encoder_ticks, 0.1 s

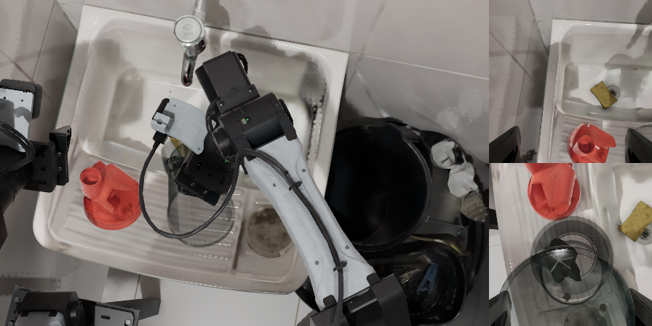R joints 38 109 97 -70 -27 -36, 266 67 156, -16 44 -88, 94 -20 -27, 78. L joints 11 56 70 -63 5 6, 253 265 269, 65 4 -76, 6 -100 0, 72. Camera 111 -35 1073, 18 4 -98, 19 -98 0
2475,3285,3155,1255,1743,1644,78,2176,2687,2843,1333,2106,2117,72

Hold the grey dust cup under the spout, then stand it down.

2490,3299,3118,1276,1732,1661,60,2176,2687,2843,1333,2106,2117,72
